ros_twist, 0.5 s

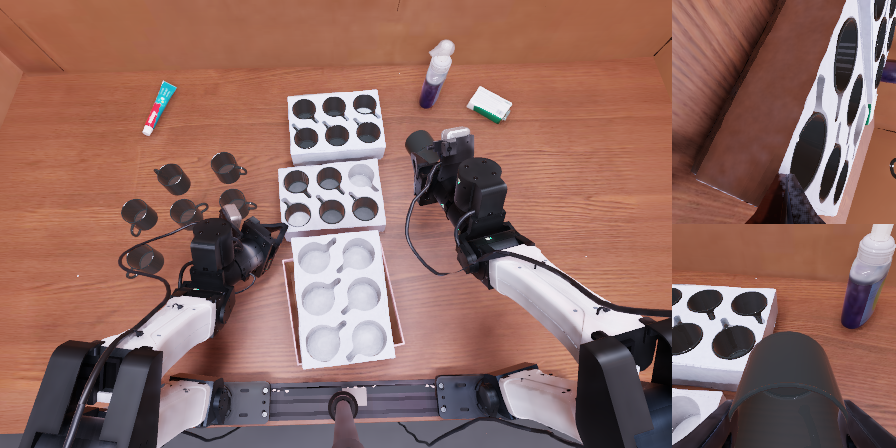R 417 -148 156, 88 21 -42, 22 -98 -4, 47. L 313 130 66, 65 -54 -53, 40 -35 85, 0. Camera 64 30 795, 33 -1 -94, -2 -100 0

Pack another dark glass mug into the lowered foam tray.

right_twist: {linear: {x: -0.012, y: 0.138, z: -0.057}, angular: {x: -0.28, y: 1.14, z: 0.22}}
right_gripper: {position: 0.037}
left_twist: {linear: {x: 0.000, y: 0.000, z: 0.000}, angular: {x: 0.00, y: 0.00, z: 0.00}}
left_gripper: {position: 0.000}
